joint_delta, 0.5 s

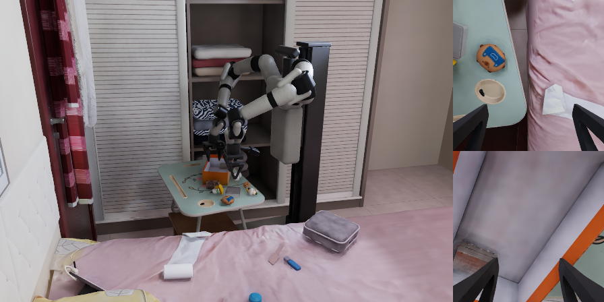R joints -61 63 -94 -120 7 41 -34, 298 -188 83, 3 7 -100, 100 3 3, 55. L joints -80 59 -89 -96 -56 -55 -32, 356 238 183, 1 0 -100, 14 99 0, 79. Camera 927 1695 851, -33 -88 -34, -94 35 0

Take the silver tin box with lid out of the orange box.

R574499571487728732596501 L500500500500500500500501
